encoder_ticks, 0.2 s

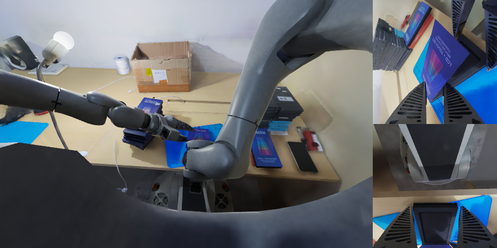R joints 11 6 -143 -134 -14 -68 51, 93 -17 19, 47 -4 -88, 10 100 0, 110. L joints -5 60 134 -116 3 0 -4, 209 13 69, 30 -67 -68, -58 44 -68, 40. Base. Head 0 47. Camera -233 26 623, 68 0 -74, 1 -100 0
2177,2112,417,520,1893,1272,2626,110,1986,2729,3572,730,2088,2052,1999,40,0,0,2048,2048,2584

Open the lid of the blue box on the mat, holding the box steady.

2177,2112,417,521,1893,1272,2628,105,1986,2729,3572,730,2088,2052,1999,41,0,0,2048,2048,2583
